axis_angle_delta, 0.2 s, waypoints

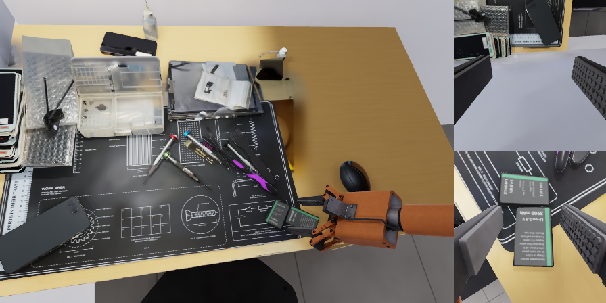R 302 -150 24, 26 43 -86, 86 -51 0, 56. L 382 391 339, -3 -1 -100, -100 2 3, 73. Camera 200 88 608, 40 -17 -90, -13 -98 13

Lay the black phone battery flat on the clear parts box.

right position: 0.2 0.4 -0.7; rotation: 0.02 -1.00 0.04 0.2; gripper: 5.6
left position: 0.0 0.0 0.0; rotation: -0.27 -0.96 0.10 0.1
